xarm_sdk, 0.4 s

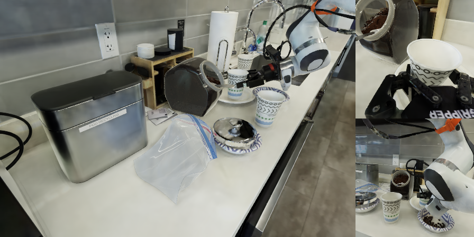R 694 -34 77, 51 78 -35, 83 -55 -2, 77. Camera 84 562 408, 75 -38 -54, -45 -89 1
arm.set_servo_cartesian([694.4, -33.9, 77.3, -176.1, -69.3, 52.7])
arm.set_gripper_position(744)

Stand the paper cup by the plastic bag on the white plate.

arm.set_servo_cartesian([709.9, -27.1, 68.3, -180.8, -69.9, 55.7])
